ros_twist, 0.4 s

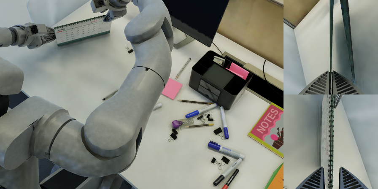R 651 217 180, 24 54 -81, 51 64 58, 27. L 552 417 62, 80 -9 -60, -52 -61 -60, 3. Camera -159 -395 1074, 50 27 -82, 48 -88 1

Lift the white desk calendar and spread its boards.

right_twist: {linear: {x: -0.006, y: -0.012, z: 0.019}, angular: {x: 0.00, y: 0.00, z: 0.00}}
right_gripper: {position: 0.028}
left_twist: {linear: {x: 0.000, y: 0.000, z: 0.000}, angular: {x: 0.00, y: 0.00, z: 0.00}}
left_gripper: {position: 0.000}
